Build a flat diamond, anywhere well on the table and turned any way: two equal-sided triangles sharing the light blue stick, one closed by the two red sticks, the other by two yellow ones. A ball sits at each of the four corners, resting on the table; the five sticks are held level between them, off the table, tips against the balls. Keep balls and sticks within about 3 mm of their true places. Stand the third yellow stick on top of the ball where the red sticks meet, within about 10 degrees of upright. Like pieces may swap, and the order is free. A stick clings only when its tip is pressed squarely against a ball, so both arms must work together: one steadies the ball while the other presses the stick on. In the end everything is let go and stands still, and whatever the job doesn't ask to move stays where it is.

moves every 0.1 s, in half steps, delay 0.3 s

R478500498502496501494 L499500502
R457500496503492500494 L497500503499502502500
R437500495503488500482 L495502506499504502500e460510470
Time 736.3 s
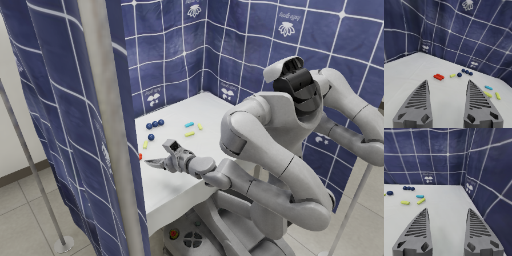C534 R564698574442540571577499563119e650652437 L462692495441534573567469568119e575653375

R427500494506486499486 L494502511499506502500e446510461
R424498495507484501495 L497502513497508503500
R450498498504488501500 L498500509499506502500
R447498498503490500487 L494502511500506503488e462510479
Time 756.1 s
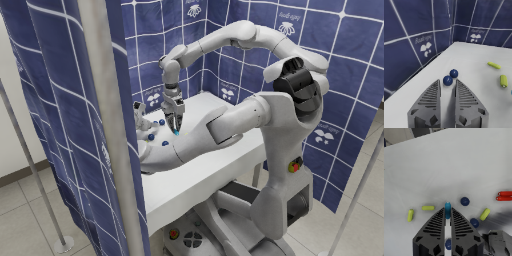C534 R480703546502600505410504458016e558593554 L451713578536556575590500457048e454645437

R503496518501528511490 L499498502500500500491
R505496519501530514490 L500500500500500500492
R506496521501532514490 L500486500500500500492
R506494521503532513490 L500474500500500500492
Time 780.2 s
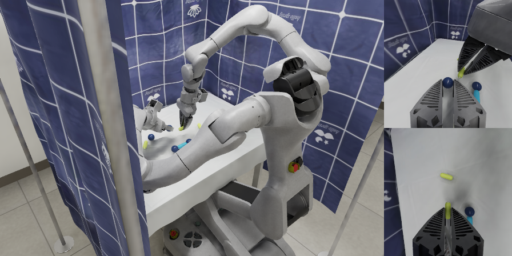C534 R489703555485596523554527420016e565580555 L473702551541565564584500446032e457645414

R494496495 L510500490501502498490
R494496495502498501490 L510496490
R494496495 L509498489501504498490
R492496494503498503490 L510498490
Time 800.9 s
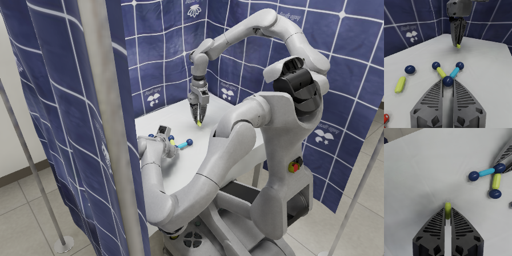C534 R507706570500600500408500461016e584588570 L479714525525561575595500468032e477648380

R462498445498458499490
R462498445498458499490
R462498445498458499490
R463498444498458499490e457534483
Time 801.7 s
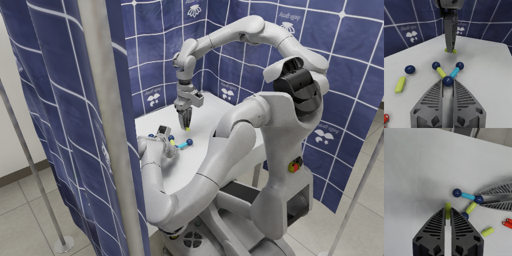C534 R491704551499600501444500417016e567595562 L479714525525561575595500468032e477648380

R483510473498480499490
R486510470498480499490
R489508475498484499490
R491506480498488499490
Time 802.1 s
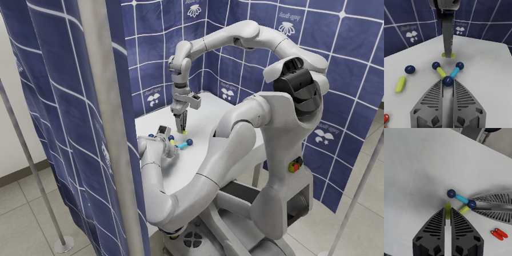C534 R487705546499600501458500409016e561599559 L479714525525561575595500468032e477648380

R496504486500492500490
R500506490
R499508494
R497510497
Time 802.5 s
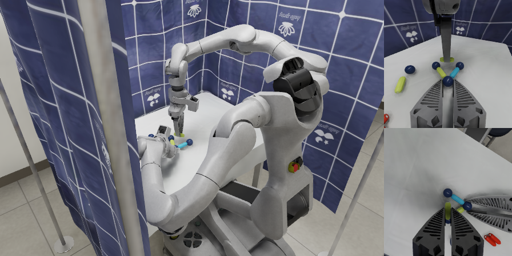C534 R485706543500600501466501406016e558602556 L479714525525561575595500468032e477648380

R497510495
R497510495497498500490
R497508495e497516500
R499504494
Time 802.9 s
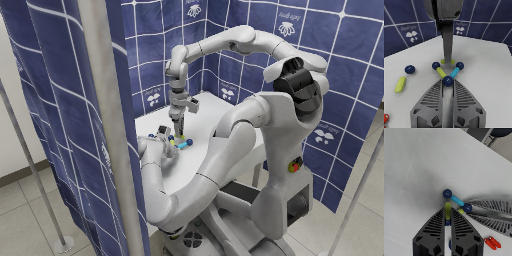C534 R485708542500600501466501406016e557603556 L479714525525561575595500468032e477648380

hold
hold
hold
hold
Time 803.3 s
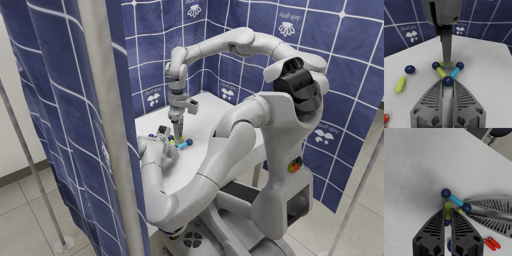C534 R484709541499600500467500406016e557605556 L479714525525561575595500468032e477648380

hold
hold
R501506498
R501514498500496497490
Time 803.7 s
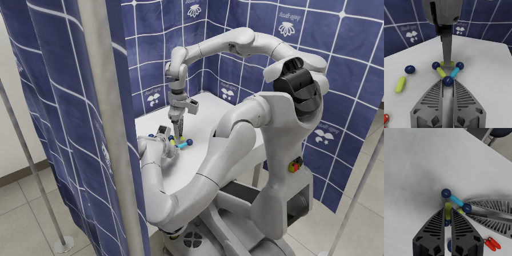C534 R484709542500600500467500406016e557605556 L479714525525561575595500468032e477648380

R500518497498496496490
R499518492495498493490
R497512495497502495490
R497508497498504496490
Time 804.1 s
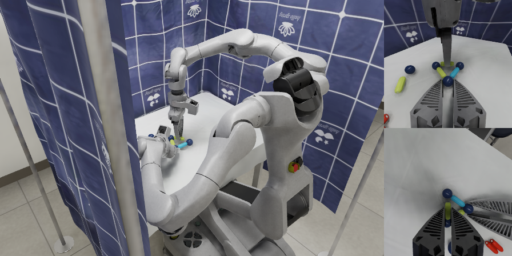C534 R485711542501600500469500405016e555607555 L479714525525561575595500468032e477648380

R499506504499506494490
R501506506499508494490
R501506506500508497490
R502506507500508497490
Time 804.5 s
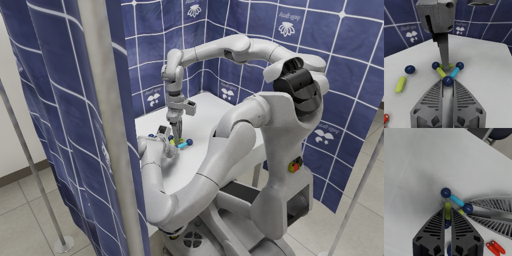C534 R483712542504600498466499406016e552611551 L479714525525561575595500468032e477648380

R502504507501506498490
R503504505
R503502505502504501490
R505498507503508503490
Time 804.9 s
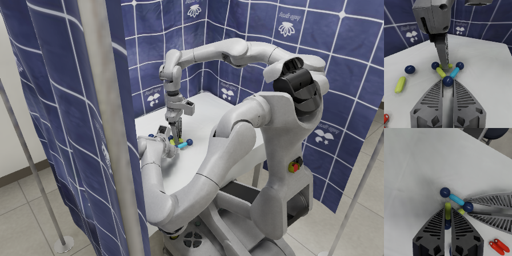C534 R484713542506600497462499407016e551613550 L479714525525561575595500468032e477648380

R505496507502510504490
R504496508502510504490e522482526
R504496508502510504490e521484522
R503496505502510504490
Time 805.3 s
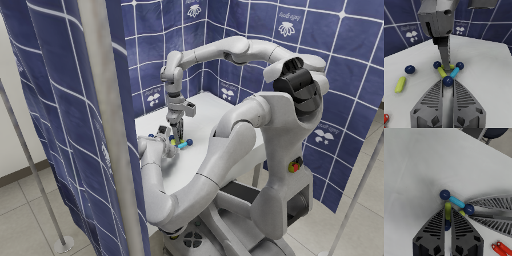C534 R485714541505600497459499409016e553611553 L479714525525561575595500468032e477648380

R499496507503508503490
R496496507
R498498509
R501498508
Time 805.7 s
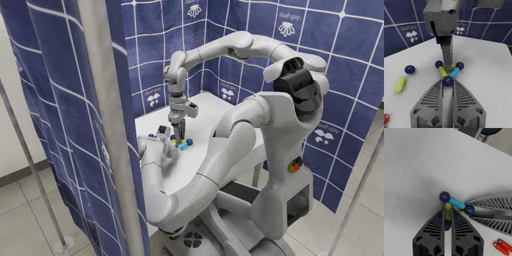C534 R486714541503600497455499411016e557608556 L479714525525561575595500468032e477648380

R501498508
R498498506
R499500504
hold
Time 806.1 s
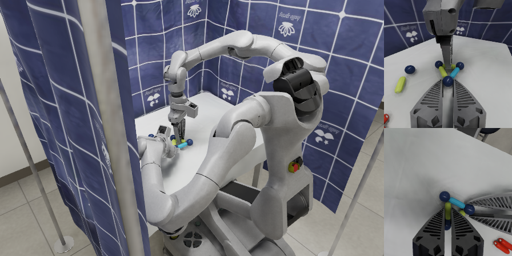C534 R486713542503600498454500411016e557607556 L479714525525561575595500468032e477648380

hold
hold
hold
hold
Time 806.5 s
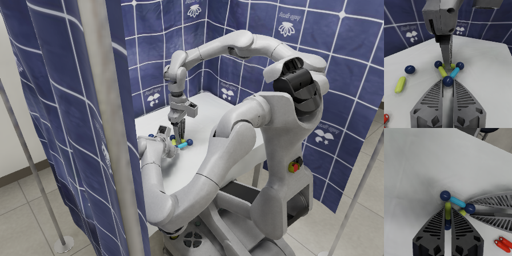C534 R486713542503600498453500412016e557607557 L479714525525561575595500468032e477648380

R503500500502500501490
R507500501502502504490
R506500502501498506490
R507500504502496504490
R506500502502494504490
R503500503500492503490
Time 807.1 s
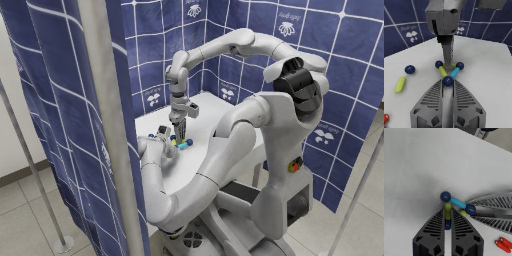C534 R487714542501600499454500411016e559605558 L479714525525561575595500468032e477648380

hold
R500498497
R499498494
R499500494
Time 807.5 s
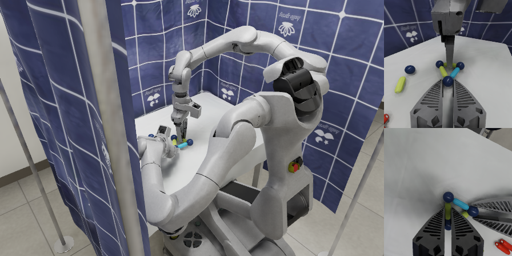C534 R488714544499600500457500410016e561604560 L479714525525561575595500468032e477648380

R501500493
R501500496
R501500496
hold
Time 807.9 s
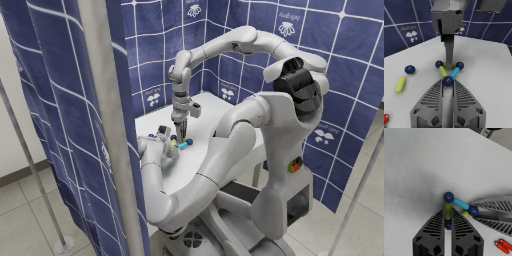C534 R488714543499600500457500410016e561604560 L479714525525561575595500468032e477648380

hold
hold
hold
R500500497498498499490
R500500497500498497490
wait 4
R499502502500500500516 L500500500500500500517
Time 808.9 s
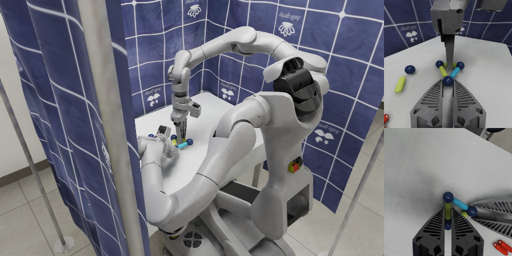C534 R488713543500600500458500409016e560604559 L479714525525561575595500468032e477648380

R500502503500498500516 L500500500500500500517
R500500503500498500513 L500500500500500500512
hold
hold
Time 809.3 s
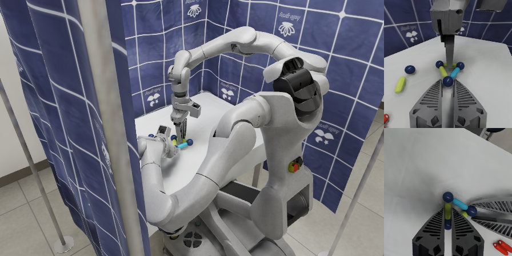C534 R488714543500600500458500409029e560604559 L479714525525561575595500468045e477648380

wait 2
L500498497
L498496496
R498488499 L499492489
R498474499 L500488484
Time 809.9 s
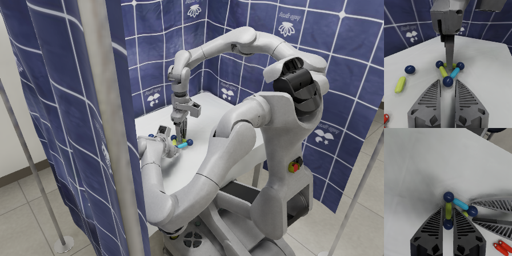C534 R488714543500600500459500409030e560604559 L479713525525561575595500468047e477647380

R496454502498508499500 L499484479
R492440506498514499500 L499480476
R485456511497526497500 L496474476496500499500
R486480514495536496500 L495468478
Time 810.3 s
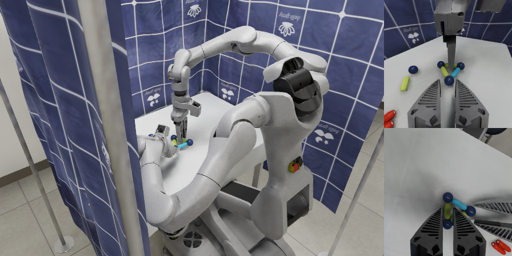C534 R488710542501600498457498410030e560603559 L477710523525561575595501468047e478646378

R482494516494540495500 L484478497487502500500
R483498514494540495500 L476492514479502501500
R485504511494540495508 L449488531476502507495
R485504511492540494508 L440484539475504508495
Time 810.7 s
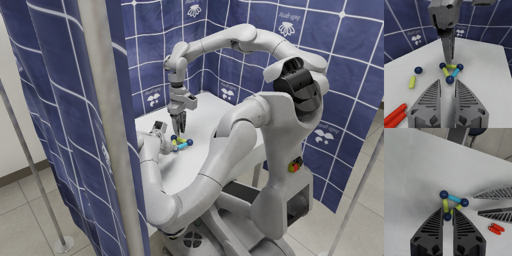C534 R485703542502600492438495421030e559602558 L477705520526564572595498467047e475641380

R485504511492540494500e491506492 L426476546475502511500
R487506510492540494500e494500492 L416466555474502512500e427472626
R481496510494538495500 L419460555472506516489e431472637
R481496513495540493500 L420456556471512520489e435454648
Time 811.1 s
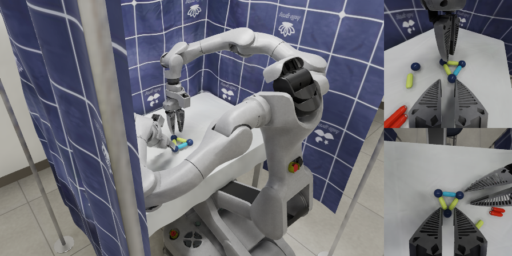C534 R482704543504599484419494442037e558605558 L471709524528577558593492465042e462632395

R485502511494540495500 L429452545474518525495e448432633
R486502507493540496500 L434448533477522528500e461416613
R486500507491542495512 L445448520483524530500e476416579
R484500510491542495512 L456448513490524528500
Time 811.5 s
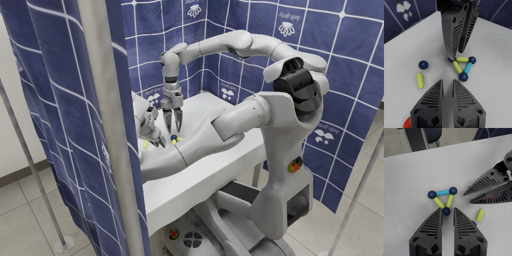C534 R477703544501598479406494466037e558606557 L462710527525589539591491460031e452626414

R485502509491540498506 L473466498492524525500
R486500507491540498500e512480510 L482478490494524523500
R484496510493540499500e514474509 L492486481492528522500
R483494514494540501500 L493488476492528522500e500448503
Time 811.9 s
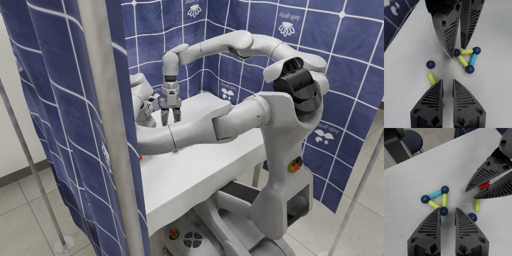C534 R474704544496596472400495494047e560606559 L454705527514596524584502445031e448614428

R486496514492542501500 L493488474494528523500e503446497
R486496517493542499500 L488474480498528524500
R487496515494540501500 L492482475497528523500
R484496513493540502500 L500490469495528522500
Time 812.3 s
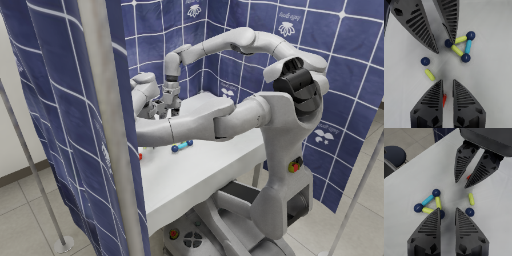C534 R470703544487594467403495523047e563603561 L453705520503599515570509429031e448607429

R484494513493540505500 L500492469495528522500e505466488
R485494511493540505500 L498492467495528522500e506462489
R488494511493540505500 L488478483498526522500
R485494511493540505500 L491484482496524520500
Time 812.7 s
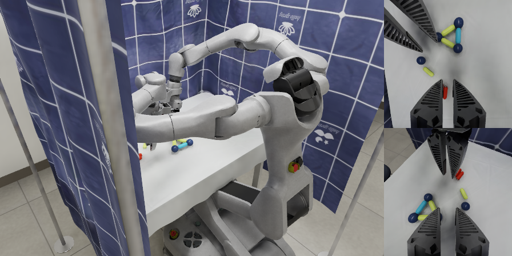C534 R466704546476591467413495549047e567600564 L454706512490599510553514416031e449602427

R487494510493540505500 L489494485493522518500
R488496511493540505500e530508520 L484494494494522516500
R490496512495538506500e530514520 L478492521498506506500
R497506510493534505500 L481496536498492496500e503472541
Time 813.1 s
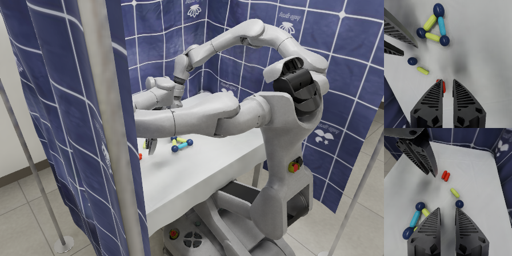C534 R462703547463588471431494572047e573598567 L451704507478597509536516408031e449597427

R502506504494524501500 L485502531499492494500e505472538
R497504503494526501500 L484496529501492496500
R493502505495528503500 L488496527501490493500
R500506503496522502500 L492500519499492494500
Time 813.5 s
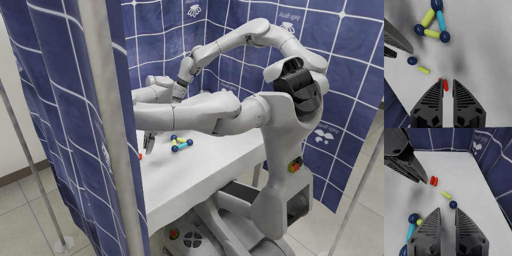C534 R459702548453585478449494586047e577600570 L448704512478597507535515408031e450593431

R499506502496522502500 L495506512499494494500e506478521
R496504502495524503500 L498506512499494494500e508472519
R499504502495522503500e514524509 L491490521503496500500
R502504501496514502500e508520506 L494494513501498498500
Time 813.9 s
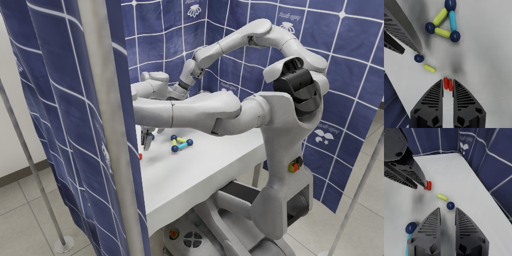C534 R456702549446583485466495594047e579601571 L447706515483598505542512410031e450590435

R504510501496516499500 L496500507500496497500
R499506502494522501500 L498502509501496496500e509478515
R497502497496518502500 L501504506500496497500e510474516
R497502497496514502500 L493488515502498501500
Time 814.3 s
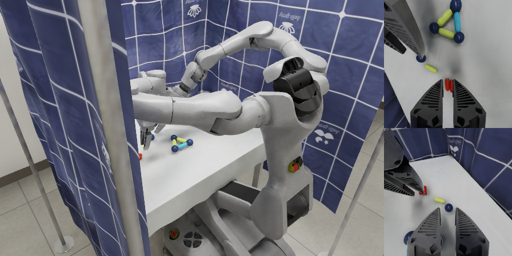C534 R455702550442581490479497598047e581604572 L445704518483598506544513411031e451587438

R497500497496510502500 L496494507
R500500497499506502500
hold
R501500496
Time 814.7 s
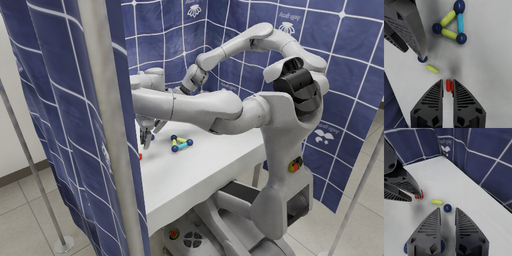C534 R454702550441580495490499600047e581606573 L445704519485599506546512412031e452585440

hold
hold
R497510497 L497522503501498498500
R494520498 L492546504
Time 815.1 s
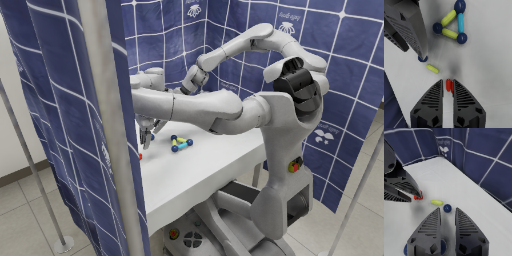C534 R454702550440580495491499600047e581607573 L445704519485599506546512412031e452586440

R488538498 L491560498
R486554499 L491560495
R487554497 L474538484
R488542495 L458514476
R491528498 L459502477e500492482
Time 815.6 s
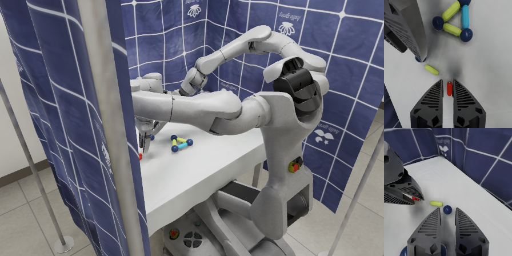C534 R451708550440580496492499600047e579610572 L443714520486599507548513413031e451589441

R496520499e493522496 L467498483e503490487
R500514500498498499477e498516499 L481494498500500500478
R506510499500500497477 L492498501500500500478
R506508502501500498491 L498500499500500500493
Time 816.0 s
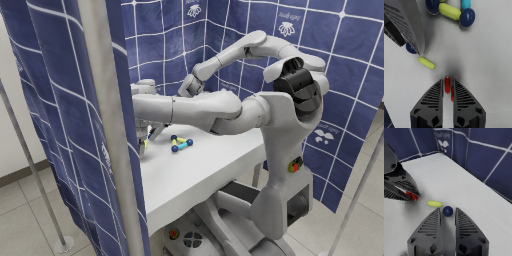C534 R448713550439579495491500600047e576614571 L436716515486599506547512413031e451590439

R507506501501500498493 L501502498500500500494
R507506501500500497493 L501502498500500500494
R506506502500500497493
R506506502
